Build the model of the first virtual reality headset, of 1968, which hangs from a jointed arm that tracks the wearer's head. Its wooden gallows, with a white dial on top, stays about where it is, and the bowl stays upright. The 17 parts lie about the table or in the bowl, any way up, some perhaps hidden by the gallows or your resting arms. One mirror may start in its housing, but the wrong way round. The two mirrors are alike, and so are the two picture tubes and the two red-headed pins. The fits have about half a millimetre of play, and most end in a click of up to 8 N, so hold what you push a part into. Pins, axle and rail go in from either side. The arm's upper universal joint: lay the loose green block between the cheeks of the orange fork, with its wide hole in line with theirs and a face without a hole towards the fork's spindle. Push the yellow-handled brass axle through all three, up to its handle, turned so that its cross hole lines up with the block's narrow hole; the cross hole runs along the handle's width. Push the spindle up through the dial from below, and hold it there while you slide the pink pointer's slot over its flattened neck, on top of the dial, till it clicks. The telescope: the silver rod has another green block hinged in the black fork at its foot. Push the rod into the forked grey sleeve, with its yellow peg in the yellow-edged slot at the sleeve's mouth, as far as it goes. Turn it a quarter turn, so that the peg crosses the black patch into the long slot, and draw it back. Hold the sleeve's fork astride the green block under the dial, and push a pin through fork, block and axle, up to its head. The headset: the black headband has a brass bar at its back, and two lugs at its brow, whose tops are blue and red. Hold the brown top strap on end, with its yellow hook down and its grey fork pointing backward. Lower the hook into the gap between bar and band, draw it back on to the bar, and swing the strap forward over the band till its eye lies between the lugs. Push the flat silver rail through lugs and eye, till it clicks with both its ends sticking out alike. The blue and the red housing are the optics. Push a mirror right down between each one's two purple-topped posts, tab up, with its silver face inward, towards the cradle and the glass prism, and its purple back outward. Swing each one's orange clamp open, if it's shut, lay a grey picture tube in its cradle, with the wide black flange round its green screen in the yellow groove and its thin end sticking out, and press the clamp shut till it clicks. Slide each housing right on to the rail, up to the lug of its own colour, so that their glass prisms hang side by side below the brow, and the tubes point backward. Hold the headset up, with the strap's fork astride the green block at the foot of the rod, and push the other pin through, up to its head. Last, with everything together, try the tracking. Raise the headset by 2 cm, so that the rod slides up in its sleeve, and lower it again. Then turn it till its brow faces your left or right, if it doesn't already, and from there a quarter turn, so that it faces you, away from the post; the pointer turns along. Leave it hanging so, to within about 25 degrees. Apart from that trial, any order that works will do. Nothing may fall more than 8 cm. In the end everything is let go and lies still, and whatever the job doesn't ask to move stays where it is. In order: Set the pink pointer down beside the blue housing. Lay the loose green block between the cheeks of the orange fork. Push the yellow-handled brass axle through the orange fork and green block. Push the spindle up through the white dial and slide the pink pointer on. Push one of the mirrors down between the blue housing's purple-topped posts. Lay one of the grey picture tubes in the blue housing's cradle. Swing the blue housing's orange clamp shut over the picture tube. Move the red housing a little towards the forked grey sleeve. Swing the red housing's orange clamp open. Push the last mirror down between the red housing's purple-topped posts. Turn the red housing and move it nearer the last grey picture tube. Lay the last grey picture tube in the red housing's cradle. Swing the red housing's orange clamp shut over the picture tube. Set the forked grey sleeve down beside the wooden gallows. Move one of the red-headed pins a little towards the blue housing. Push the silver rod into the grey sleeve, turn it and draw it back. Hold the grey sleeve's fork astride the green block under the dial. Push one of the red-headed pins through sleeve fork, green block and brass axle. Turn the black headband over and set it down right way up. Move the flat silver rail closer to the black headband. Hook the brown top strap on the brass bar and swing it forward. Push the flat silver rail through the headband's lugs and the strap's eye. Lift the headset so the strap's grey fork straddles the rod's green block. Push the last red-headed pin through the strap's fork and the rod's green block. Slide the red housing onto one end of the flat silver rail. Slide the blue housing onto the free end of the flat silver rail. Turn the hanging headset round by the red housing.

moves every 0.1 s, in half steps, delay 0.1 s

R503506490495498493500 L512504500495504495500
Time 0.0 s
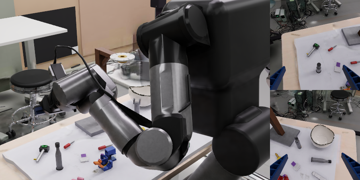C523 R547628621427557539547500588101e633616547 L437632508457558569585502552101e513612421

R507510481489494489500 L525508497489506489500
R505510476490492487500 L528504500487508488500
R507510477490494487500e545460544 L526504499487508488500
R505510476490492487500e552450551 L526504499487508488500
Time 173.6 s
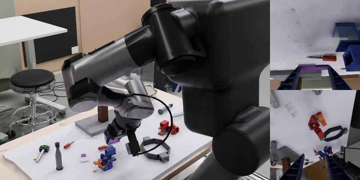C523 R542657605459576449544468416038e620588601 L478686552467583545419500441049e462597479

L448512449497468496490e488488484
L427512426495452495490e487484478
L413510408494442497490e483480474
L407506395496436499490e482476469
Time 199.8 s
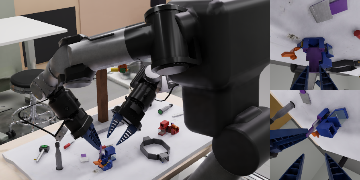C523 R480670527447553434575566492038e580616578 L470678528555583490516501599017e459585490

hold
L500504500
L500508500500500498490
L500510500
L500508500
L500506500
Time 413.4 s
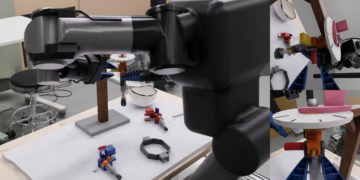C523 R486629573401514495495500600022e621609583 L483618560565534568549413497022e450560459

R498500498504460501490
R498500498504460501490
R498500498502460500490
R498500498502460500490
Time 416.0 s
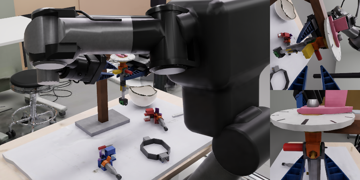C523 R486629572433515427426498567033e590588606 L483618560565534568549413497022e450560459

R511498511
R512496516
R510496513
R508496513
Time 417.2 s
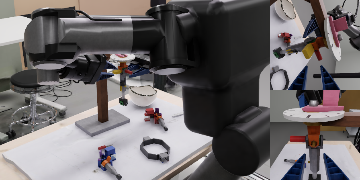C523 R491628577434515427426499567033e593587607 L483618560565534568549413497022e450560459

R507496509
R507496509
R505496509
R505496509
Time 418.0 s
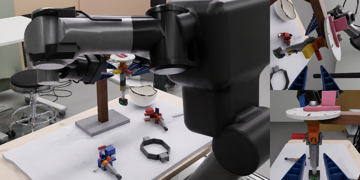C523 R493628579433515427426498567033e594586607 L483618560565534568549413497022e450560459

hold
L502502498e500500502
L509508495498504502500e500502502
L517518490494508503500e499504504
L526524485494510503500e499506508
L533534480492512503500e499508508
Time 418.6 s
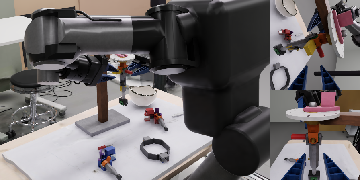C523 R493627579433515427426498567033e594586607 L484620558566537565550414498022e450560460

L538544473487516506500e499512510
L543548467487518508500e501514510
L545550465487520508500e500514512
L546556459485520508500e500516514
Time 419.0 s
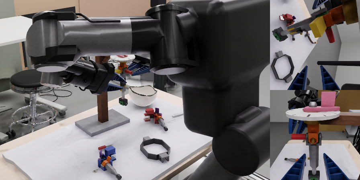C523 R493627579433515427426498567033e594586607 L493631551571547552555416501022e450563462

L544560455484522512500e500518516
L543566451484524514500e502520516
L540566453484524514500e502522518
L534566452486524516500e502522518
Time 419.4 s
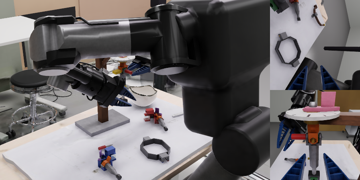C523 R493627579433515427426498567033e594586607 L501645541573560534563422502022e450567465

L528566451487524521500e502522516
L524566455487524521500e504522517
L521564460489522521500e504524519
L515562464491522523500e506524519
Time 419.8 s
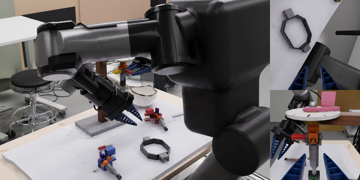C523 R493627579433515427426498567033e594586607 L504657533567572518573432498022e451571468

L510560469495522526500e506524517
L505558478499520526500e506524517
L502554488501518524500e508526517
L501548496503516525500e508526517
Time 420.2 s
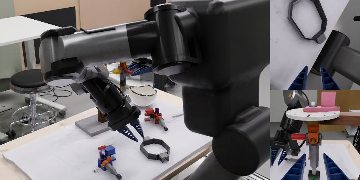C523 R493627579433515427426498567033e594586607 L505672527552585506585448489022e452576472

L499544504505514525500e510524517
L498538514509514523500e510524517
L499534520511512524500e510524515
L501528526513510522500e510524515
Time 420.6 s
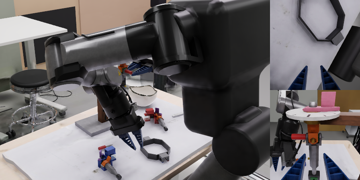C523 R493627579433515427426498567033e594586607 L503679529538592506591464480022e454581475

L504520535516510520500e510522515
L503516539516508518500e510522513
L507510541516508516500e510520513
L507506541518506514500e511518511
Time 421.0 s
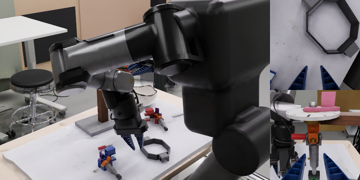C523 R493627579433515427426498567033e594586607 L503684536524596514594480472022e456585478

L511500544519504510500e509516509
L513498540517504508500e509516509
L513496540517504508500e509514509
L512494536515502508500e509512509
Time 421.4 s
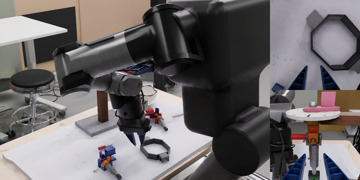C523 R493627579433515427426498567033e594586607 L504684545516595527594494468022e458589480

L512494530511502505500e507510507
L511494524510502503500e505508505
L508494519508502501500e504506502
L507494511e502504500
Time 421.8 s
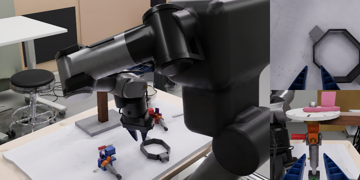C523 R493627579433515427426498567033e594586607 L505683550513594533594499467022e459590481

L505496507e502502500
L503498504
hold
hold
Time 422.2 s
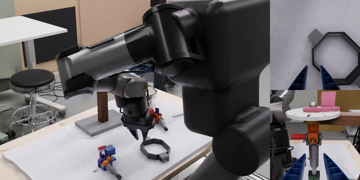C523 R493627579433515427426498567033e594586607 L506683551513593533594498467022e460591482

hold
L501506504
L501514506502500502500
L501518508
L503520504
L501516504
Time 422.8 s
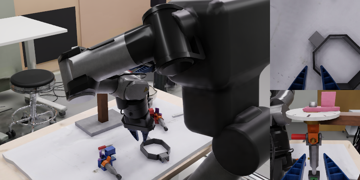C523 R493627579433515427426498567033e594586607 L506685552512593534594500467022e461593482

L502514502
L500514502
L502514502
L502512502
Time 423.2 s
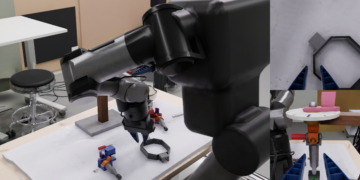C523 R493627579433515427426498567033e594586607 L506688553512593534594500467022e462594483

L502510502
L500510500
L502510500
L502508500
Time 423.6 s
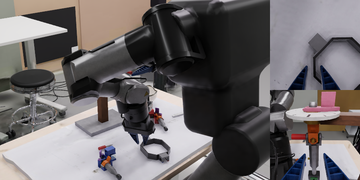C523 R493627579433515427426498567033e594586607 L507690554512593534594500467022e463595484

L502508502
L502510502
L502512500
L502512500
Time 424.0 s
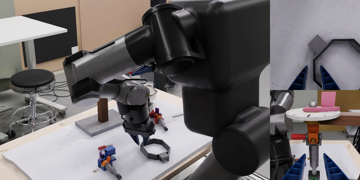C523 R493627579433515427426498567033e594586607 L507691555512593534594500467022e463596485

L502510502
L502508502
L500506500500500500478
L500504498500500500478
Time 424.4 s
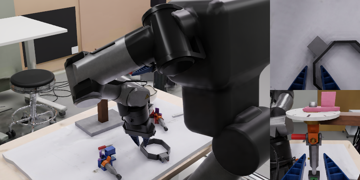C523 R493627579433515427426498567033e594586607 L507693555512593534594500467016e464597485

L500502498500500500490
hold
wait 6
L501490496
L499478494500500498497
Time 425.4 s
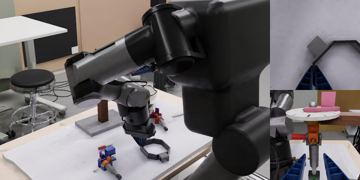C523 R493627579433515427426498567033e594586607 L507693555512593534594500467004e464597485

L499470496
L496466499502498498497
L498466500
L498478500
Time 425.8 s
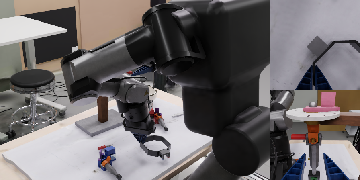C523 R493627579433515427426498567033e594586607 L507687553513593535595498467004e462594482

L500478502504494488497
L502472500507488479497
L496472498507488479497
L504472497507486475497
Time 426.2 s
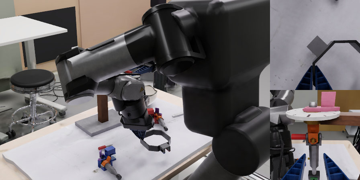C523 R493627579433515427426498567033e594586607 L507683553520590538596491472004e459592478

L502470498508484471497
R509498491509498511487 L502472498508484469497
R516494482517498522487 L500474498508484471497
R516498488514500518492 L498482498505488480497
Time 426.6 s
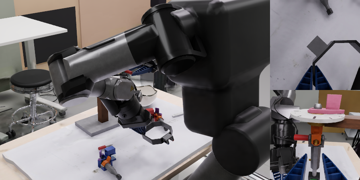C523 R494627578433514427426491566025e596587607 L509677553534582546594472481004e457589470

R518498488514500518500 L496482498503488480497
R518498486517500522500 L500476500505488474497
R516498488514500516500 L494484497503490480497
R516498488514502516500 L496482498503490480497
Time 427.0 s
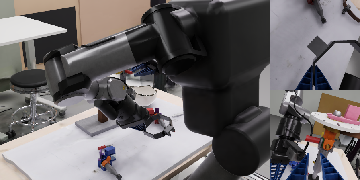C523 R497626574432512428428473564020e602588606 L509673552543574552589457487004e456587466

R518496484519502523500 L500476500503488474497
R518500486514500518500 L496484498501488478497
R518500488514500518500 L498482502501490476497
R518498486519500523500 L500476500502490472497
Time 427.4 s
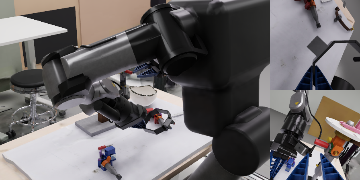C523 R501625571430510429434453559020e608589604 L509669552552564556581442491004e457588460

R516498488514500516500 L498480502501490476497
R516498488514500516500 L500480500501490476497
R518498484519502523500 L502476500502490472497
R518500486514502518500 L500482500501492478497
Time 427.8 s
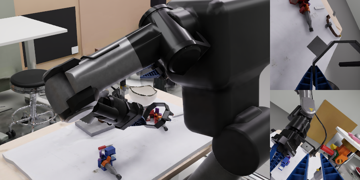C523 R504624568429508430441439553020e612590602 L510665551559555560571430495004e460593455

R518500486514500518500 L500480502501494476497
R518498486519500523500 L502474502500494470497
R516498488514502516500 L500480502499494476497
R516498486514502516500 L500480502501494478497
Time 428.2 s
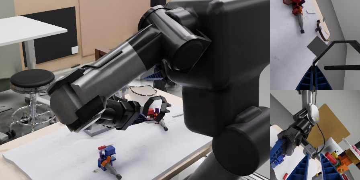C523 R507623565428505431451425545020e617592600 L510661551565543562557418498004e463598452

R518496484519502523500 L502474500500494472497
R516498488514502516500 L500480500499496476497
R514500486514502516500 L498480502499498478497
R516498484518502520500 L500476502499498474497
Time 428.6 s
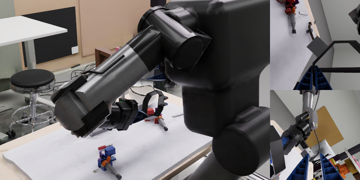C523 R510622562427503432463415536020e622594597 L511657550570532563542409500004e466601451

R516498486514502516500 L500478502501496476497
R514498488514502516500 L500482500499498478497
R512498487514502516500 L500482500499498478497
R512498487512502514500 L498482502501498480497
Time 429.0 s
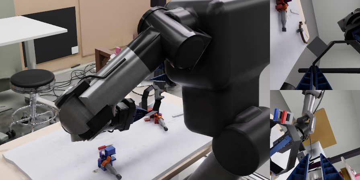C523 R513622559426501433475407526020e626595593 L511653550574520564526403501004e468604452

R509498491511502511500 L498484502500498484497
R509500493511502511500 L498484502500498486497
R509500493511502511500 L500484502500500484497
R509500491509500509500 L500488502500500486497
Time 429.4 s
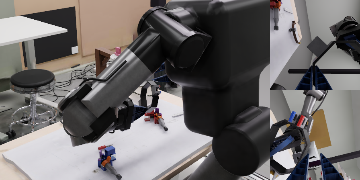C523 R515621557425500434484403518020e628596591 L511650550576512564514401502004e470606453

R507498491507500509500 L500488502500498488497
R507498493507500509500 L498486502500498488497
R507500493507502507500 L498488502500500488497
R504500497505502505500 L498492504501500492497
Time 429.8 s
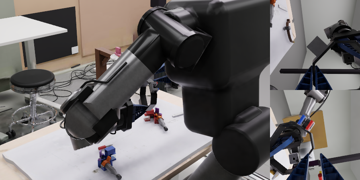C523 R517621555425498434491401512020e630597589 L512648549576505564504400503004e471608454

R504500497505500505500 L498494504
R505498495507500507500 L498494504
R507498493507500509500 L498494504
R507500493507502509500 L498494504
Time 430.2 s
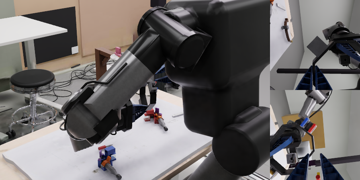C523 R518620554425497434496400508020e631598587 L512648549576504564503400503004e472608455

R507500495507502507500 L498494504
R507500495505500507500 L500496502
R505500495507500507500
R504500497505502505500
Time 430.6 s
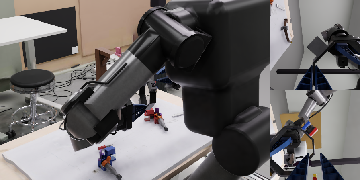C523 R519620552425496434502400503020e633598586 L512648550576503565502400502004e472608455

hold
hold
hold
hold
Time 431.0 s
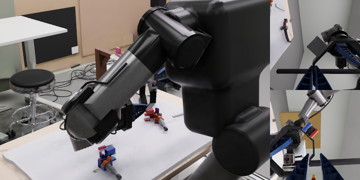C523 R520620552424496435503400502020e633599585 L512648550576503565502400502004e472608455

R496500498
R493500495
R491500493
R491500493
R491500493
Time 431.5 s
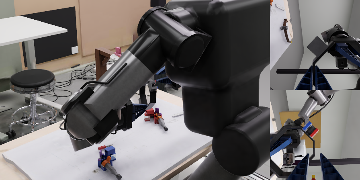C523 R518620552424496435503400502020e633599585 L512648550576503565502400502004e472608455

R493500493
R493500493
R491502493
R491500493
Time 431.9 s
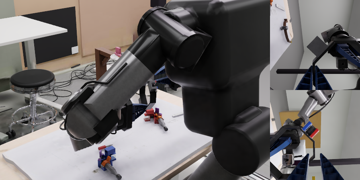C523 R516620550424496435503400502020e631600585 L512648550576503565502400502004e472608455

R491500493
R493500493
R493500491
R495500493
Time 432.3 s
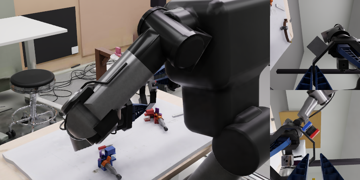C523 R515620550424496435503400502020e630601585 L512648550576503565502400502004e472608455

R493500493
R493502493
R493500493
R493500493
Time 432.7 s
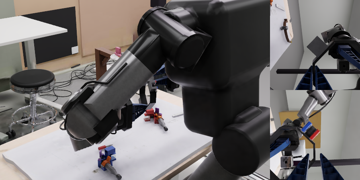C523 R513620549424496435503400502020e629602585 L512648550576503565502400502004e472608455

R491500491
R491500491
R495500493
R495500493
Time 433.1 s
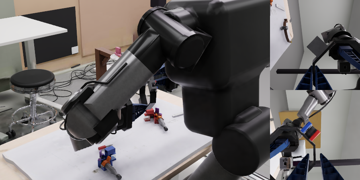C523 R512620547424496435503400502020e628603585 L512648550576503565502400502004e472608455

R495500491
R493500491
R493500491
R493500491
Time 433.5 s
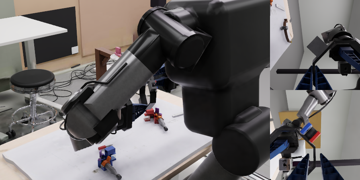C523 R511620546424496435503400502020e628603585 L512648550576503565502400502004e472608455

R493500491
R497500496
hold
hold
